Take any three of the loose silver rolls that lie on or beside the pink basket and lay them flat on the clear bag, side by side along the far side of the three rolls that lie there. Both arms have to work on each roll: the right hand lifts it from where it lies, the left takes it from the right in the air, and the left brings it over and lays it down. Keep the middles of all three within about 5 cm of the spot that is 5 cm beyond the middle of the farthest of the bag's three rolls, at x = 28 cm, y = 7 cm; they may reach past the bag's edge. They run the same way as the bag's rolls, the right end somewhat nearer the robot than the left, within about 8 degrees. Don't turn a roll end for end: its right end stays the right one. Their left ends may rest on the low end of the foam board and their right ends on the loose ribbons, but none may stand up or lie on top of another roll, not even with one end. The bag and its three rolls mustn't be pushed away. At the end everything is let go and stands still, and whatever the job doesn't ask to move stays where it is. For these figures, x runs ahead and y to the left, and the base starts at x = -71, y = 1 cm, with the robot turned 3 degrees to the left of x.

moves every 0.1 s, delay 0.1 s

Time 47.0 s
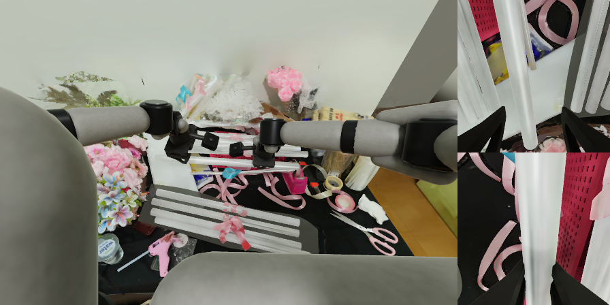C545 R527637368501597524510476597020e576549303 L465619366500598521482520404054e423534287

R508491477501506500490 L500506502
R510494479501506499490 L500513503
R508495482500505500490 L501515503
R508496488500504500490 L503510503
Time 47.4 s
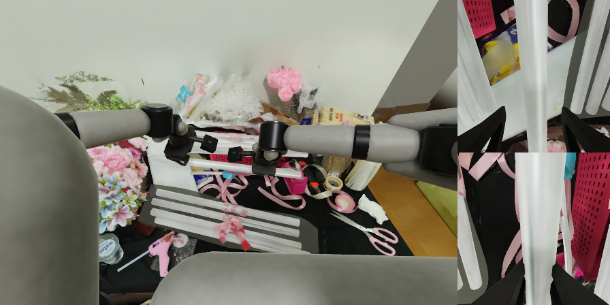C545 R525634359501597525515475596020e581549300 L464623367499598520482519404054e423535287

R509497495 L502507504
R509500498 L502506504501499499500
R509500500 L502507503
R509499500 L502506503
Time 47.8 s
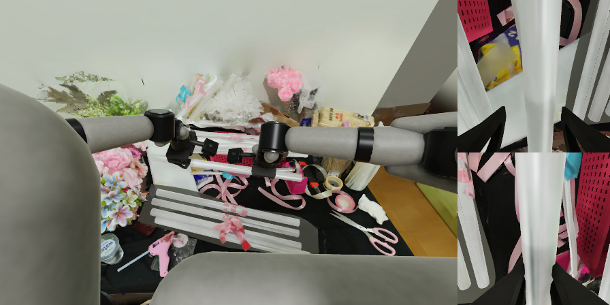C545 R525633357500597525517475595020e582550300 L464627367500598520482519404054e424538288

R509499500 L501505504
R509499500 L502505504
R506499500 L502505504
R503499500 L502502503
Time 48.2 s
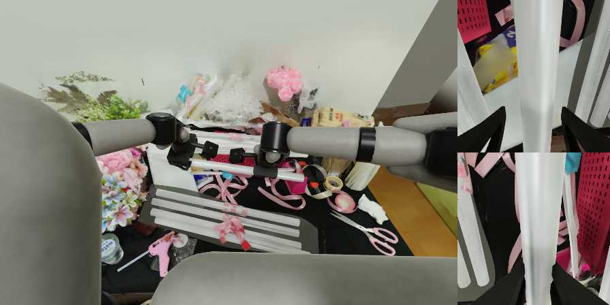C545 R527633357501597525518475595020e583550299 L464630368500598520483519403054e425540289

L502499502
L502497502
L502497502
L502498502
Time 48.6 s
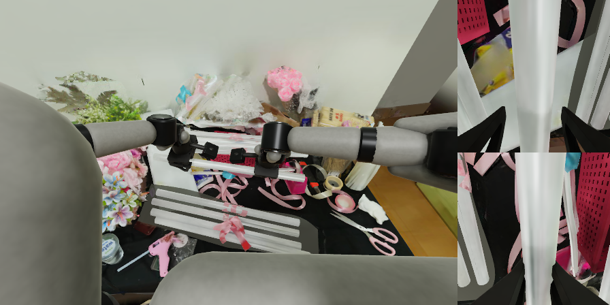C545 R527633357502597525518475595020e583550299 L464631368500598520483519403054e425540289

L502498503
L502498502
L501498501
hold
hold
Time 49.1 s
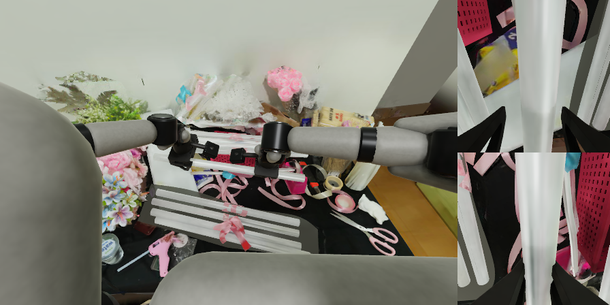C545 R527633357502597525518475595020e583550299 L465630368500598520483520404054e425540289

L500497498500500500460
L499495496500500500460
L500496496500500500460
R499499499 L498497498500499500480
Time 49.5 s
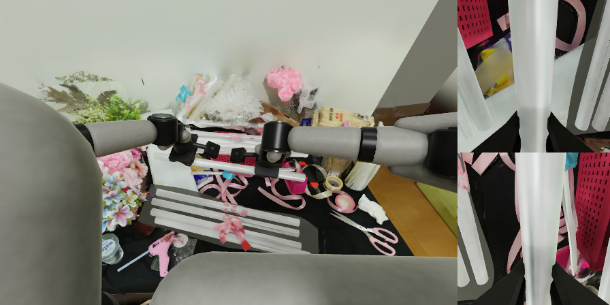C545 R528633357502597526518475595020e583550299 L465630368501598520482520404019e425540289

L499498499500500500482
L499498499500500500482
L499498499500499500482
L498498499
L499498499
L500498499
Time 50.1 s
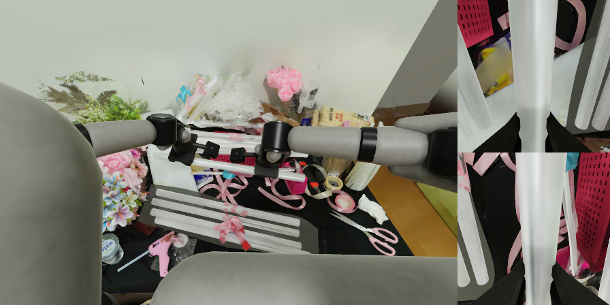C545 R527633357502597525518475595020e583550299 L465629368501598521482521404018e425540289

hold
R500499500500500500531
R500499500500500500531
R499499500500500500526
R500499500500500500507
hold
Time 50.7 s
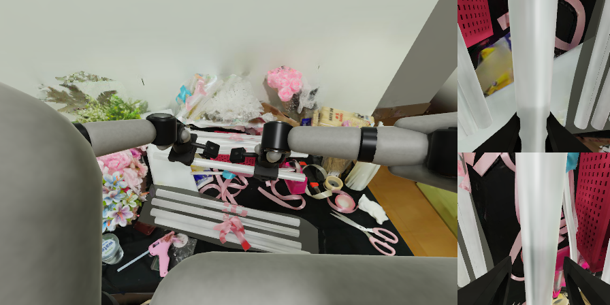C545 R527633357502597526518475595049e583549299 L465629368501598521482521404018e424540289

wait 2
R500487498
R500474495
R506479510497498500500 L500510496500501501490
R512492529495497499500 L499521492500502502490
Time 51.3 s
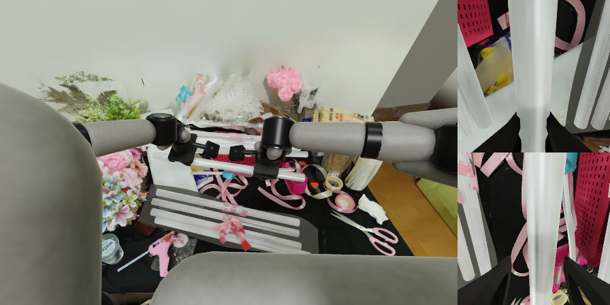C545 R526628356500597524517476596050e584547299 L465629368501598521482521404018e424540289

R514498528497498498500 L499520492
R502500523497496500500 L500524490500502501490
R495503523495494501500 L501527491502502502490
R503503526496496499500 L501529489501502502490
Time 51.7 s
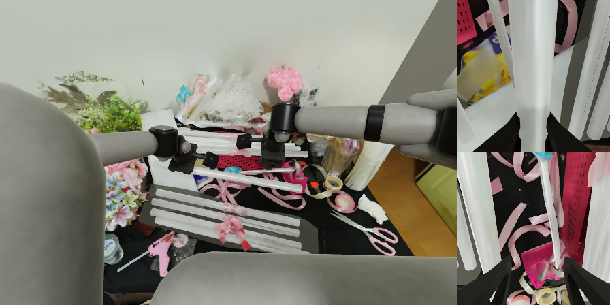C545 R533628366500598517515483597050e582541301 L464638364499598521480520404018e425543288

R502501526496496500500 L501531486499502502490
R497501523496496501500 L500525491501502502490
R498501521497497500500 L500521493501502502490
R496500517498496500500 L501518493
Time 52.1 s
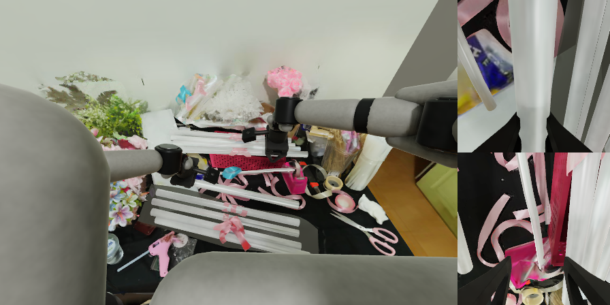C545 R538631375501599511511489599050e576541304 L464649359497598521478520405018e426549288

R493499509499497501500 L501510497
R493499507499498501500 L501506499
R494500508498498501500 L500505499
R495500509498498500500 L500506498
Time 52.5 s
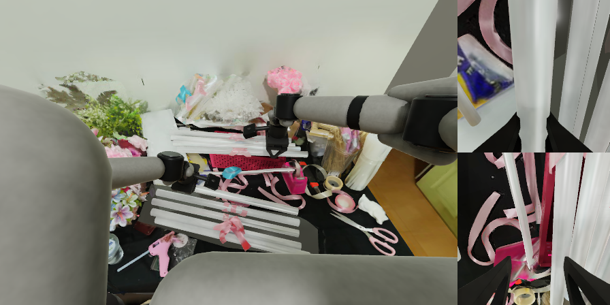C545 R539631380501600509509491599050e572541305 L464653357496598521477519405018e426551288

R494502506498497500500 L500505498
R493502505498497501500 L500505498
R493501505 L500505499
R495501506 L500505498
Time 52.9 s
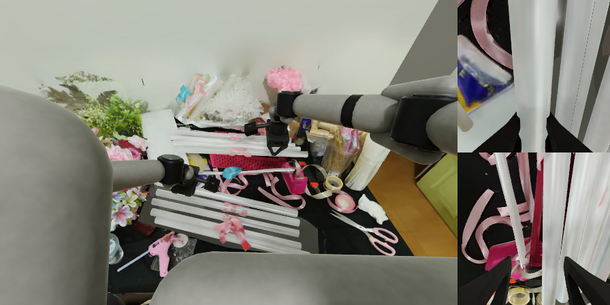C545 R540631383501600507508493599050e569542306 L464655356496598521477519405018e426552288

R493501504499498501500 L500503499
R492500500
R492499499
R492499499
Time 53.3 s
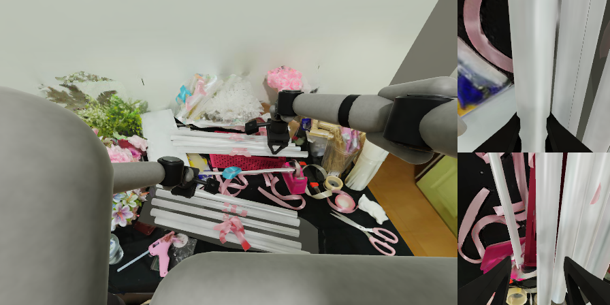C545 R540632385501600507508493599050e567542307 L463656356496598521477519404018e426553288

R492499499
R492499499
R494499499
R498499499
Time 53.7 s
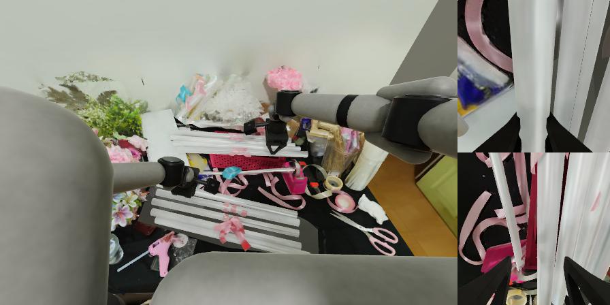C545 R539632385500600506507494600050e567542307 L464656356496598521477520405018e426553288

hold
hold
hold
R500505501500500499484 L500499500500501500514
R500510503500500499483 L500499500500501500512
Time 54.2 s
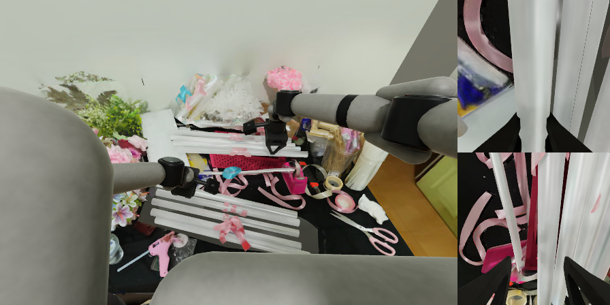C545 R539632385500600506506494600046e566542307 L463656356496598521477520405019e426553288

R498513503499499500491 L500493499500500500511
R498513502 L502487499
R498510501 L504473500
R498509500 L499463503
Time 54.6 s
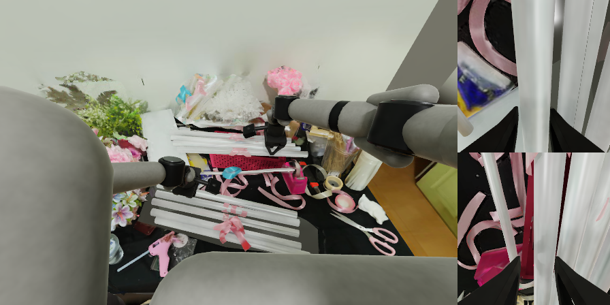C545 R539637386501600506506494600032e563545308 L465654356497597522475521405029e426551287

R498505501 L498466503
R499504501 L497468508500498499500
R499504501 L499468510499498498500
R499505501 L500464515499498498500
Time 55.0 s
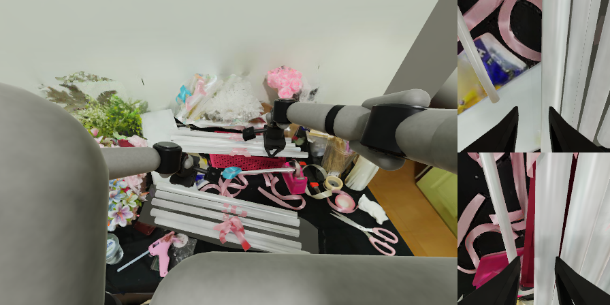C545 R539639386501600505505495600032e561547308 L465642358497598522477521405029e424544287

R499505500 L501461518500498498500
R499504500 L502466514
R499503500 L502473510499499498500
R499503500 L502478508
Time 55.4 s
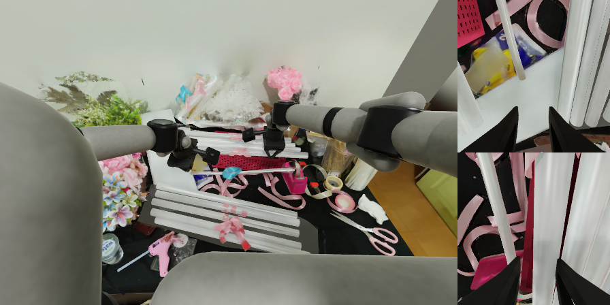C545 R538641386501600505505495600032e560548308 L465629364498598522480521404029e423538287

R500502500 L501483506
R500503500 L502486504
R500503500 L502487503500499498500
R500503500 L502487504
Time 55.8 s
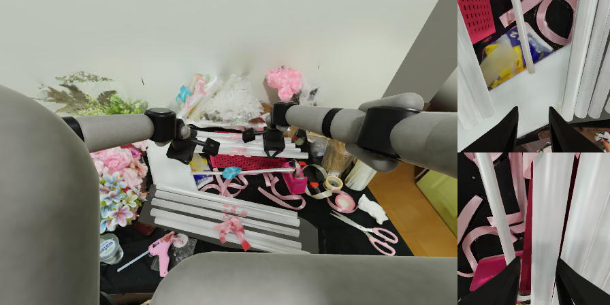C545 R538641386501600505505495600032e560548308 L465624367499598522481521404029e423536288

R500503499 L501489503
R500504499 L500489503
R500504499 L501490502
R500504498 L501489503
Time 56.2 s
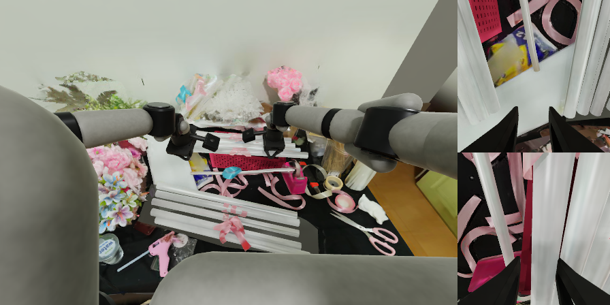C545 R538642386501600505505495600032e560548308 L465621368500597522481522404029e423535288

R500502499 L501491502
R499499502 L501494501
R500499502 L502496499
L502497499
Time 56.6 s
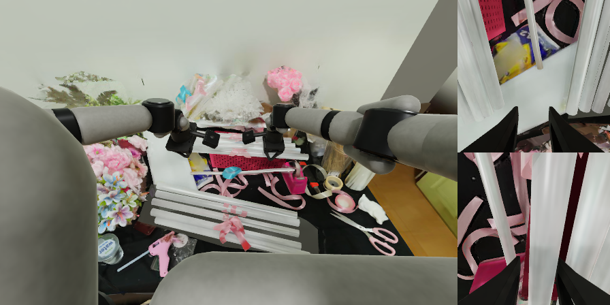C545 R538643385500600505506495600032e559549308 L466619369500597523481522404029e423534288

L501497499
L501497499
L501497500
L500497500
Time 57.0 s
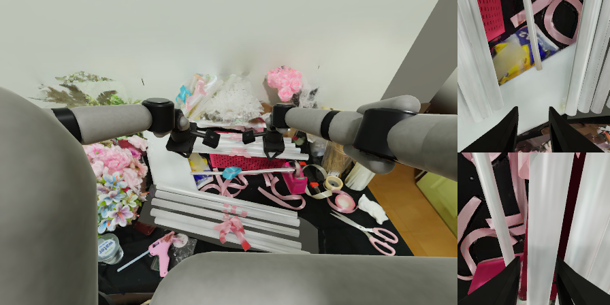C545 R538643386501600505506495600032e559549308 L466619369500598522481522404029e423534288

hold
hold
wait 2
R500499500500500500468 L500499500500500499526
R499499500500500500468 L500499500500500500526
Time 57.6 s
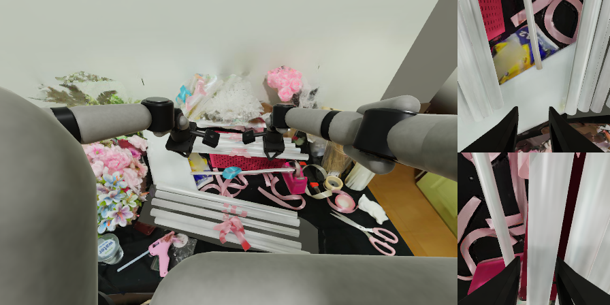C545 R538643386501600505506495600027e559549308 L466618369500598522482521404035e423534288

R500498500500500500479 L500500500500500500514
R499498500500500500480
R499498500500500500480
hold
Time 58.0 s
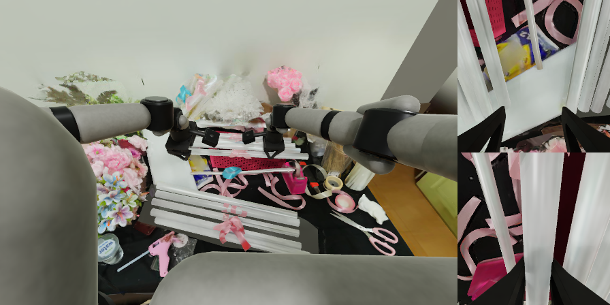C545 R538643386501600505506495600021e560548308 L466618369501598522482522404054e423534287

hold
R500489493
R500479486
R501476480503503500490
R510479478506507498490
R511487478505505498490
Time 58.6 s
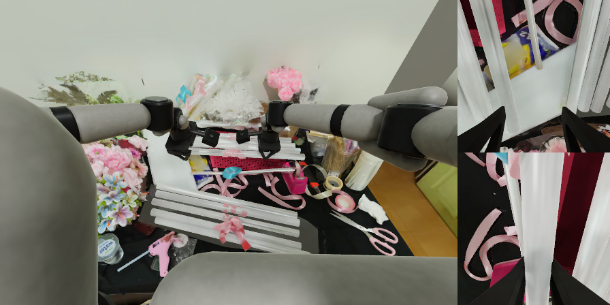C545 R532636379499600508506492600021e568545306 L466618369501598522482522404054e423534287

R505492475506505499490
R502493473508507499490
R498494470507506500490
R500497473505505500490 L500506502
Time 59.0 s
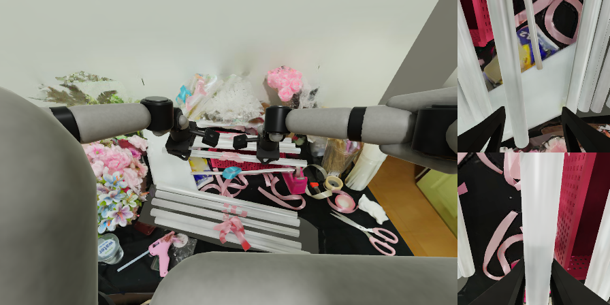C545 R529632369500598519512481598021e577544303 L466618369501598522482521404054e423534288

R504500477504505499490 L499512503
R505500481503505499490 L500515503499499500500
R504500485502504500490 L502509504
R507501492 L503507505
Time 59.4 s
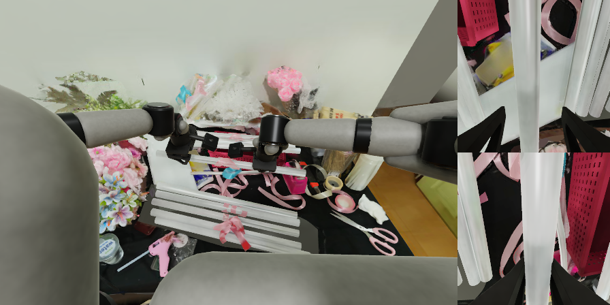C545 R526632360501597525516475596021e581547301 L465623369500598519483519403054e424536288

R510500499 L501506505
R510499501 L500507504
R509499500 L502506504
R509499500 L501505504
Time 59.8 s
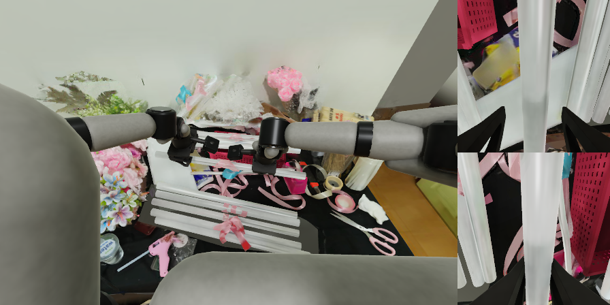C545 R526632359501597525517475595021e582548300 L465627369500598520483519403054e425539289

R509499500 L502505504
R506499500 L501504505
R502499500 L501502504
L501499503
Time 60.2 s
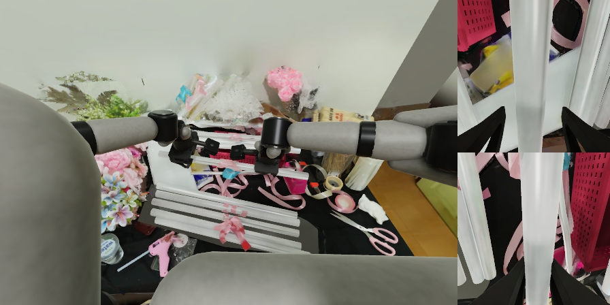C545 R528632359502597525518475595021e582548300 L465629370500598519483519403054e426540290

L501497503
L501497503
L501497503
L501497503
L501498502
L501498501
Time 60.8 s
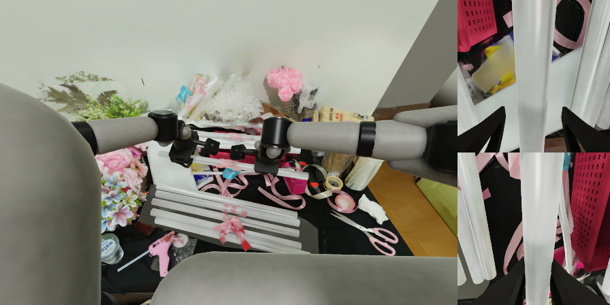C545 R528632359502597525518475595021e582548300 L465629370500598520483520403054e426541290

hold
hold
L500499500500500499460
L500499500500500499460
L499499500499499500460
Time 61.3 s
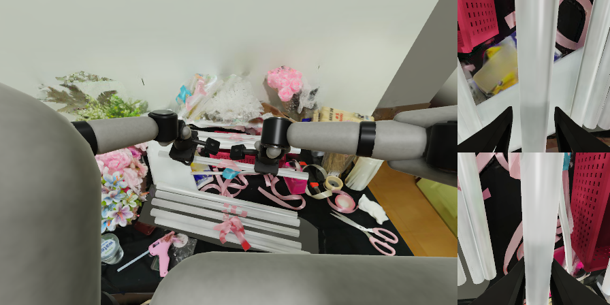C545 R528632359502597525518475595021e582548300 L465629371501598521483520404030e426541290

L499500499499499500480
L499500499499500500484
L499499499500500500484
L498499500500499500484
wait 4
R500499500500500500530
R500499500500500500530
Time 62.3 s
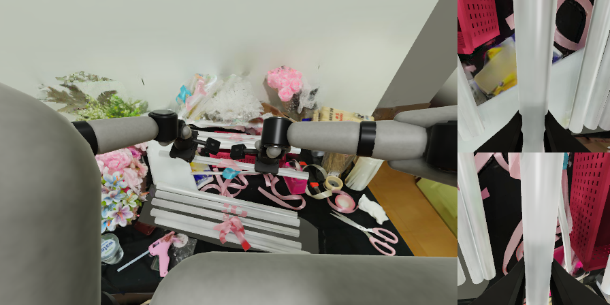C545 R528632359502597525518475595023e582548300 L466629371501598521482520404017e426541290

R500499500500500500526
R500499500500500500506
hold
hold
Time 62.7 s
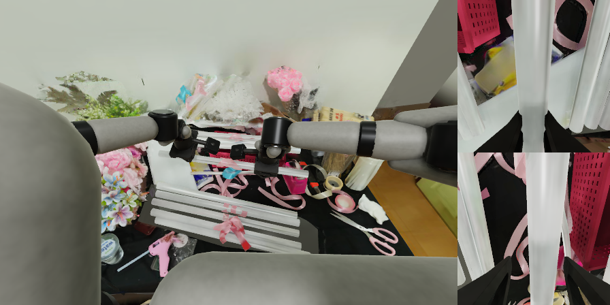C545 R528632359502597525518475595049e582547300 L466629371501598521483521404017e426541290

hold
R500492498
R500485497
R505478496 L499510497500501501490
R510474495 L498522494500502502490
R517478495 L496533491500502503490
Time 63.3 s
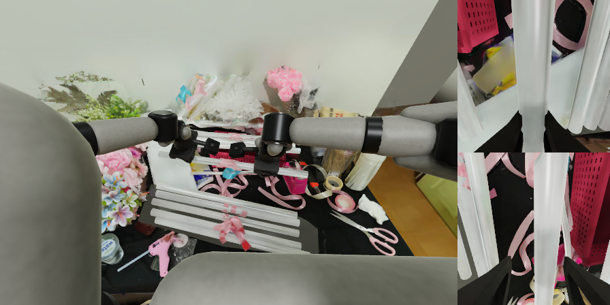C545 R527627357501597525517475595049e584545299 L465631371500598521483520404017e426542290

R521483496 L499537489500503503490
R520489497 L501530492501503503490
R517490497 L501524494501503503490
R513491496 L501520495501502502490
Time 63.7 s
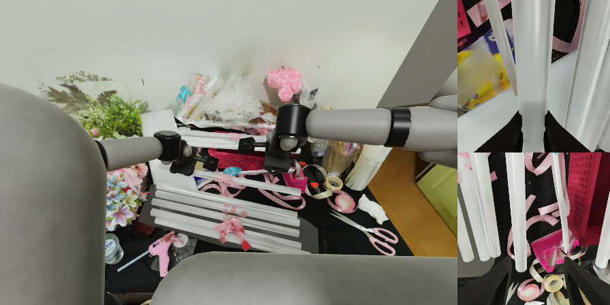C545 R534621355502597525518475595049e590540297 L463644367497598521480519404017e427548291

R513492497 L500517496
R511493498 L500515495501502501490
R509494498 L500512497
R505496499 L502507498
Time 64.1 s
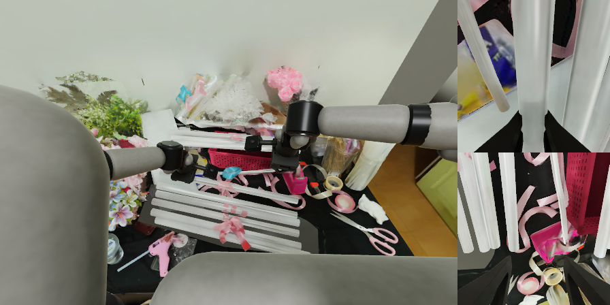C545 R538618354502597526519474595049e593537294 L462650365495598522479520404017e428551290

R505496498e502490498 L502505499
R505496497e502489497 L501505498501502501490
R508494501 L501506497
R509493502 L501507496
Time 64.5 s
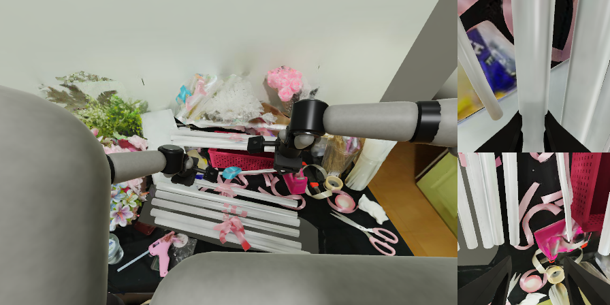C545 R539618352502597524519476595049e594534293 L462653364495597522478520405017e429553290

R508494499 L501506497
R506496499 L501504498
R503497501 L501503499
R500498501 L500502499
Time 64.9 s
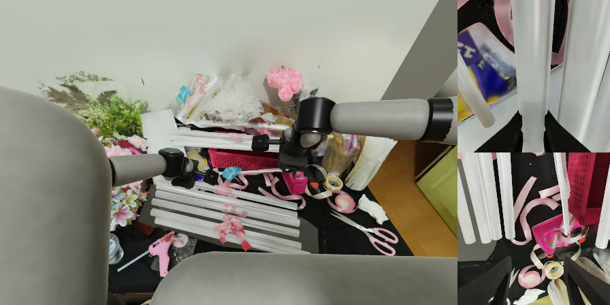C545 R542616352502597525519475595049e596533292 L462654364495597522478520405017e429554290

R500498501
R500498501
R500498501
hold
hold
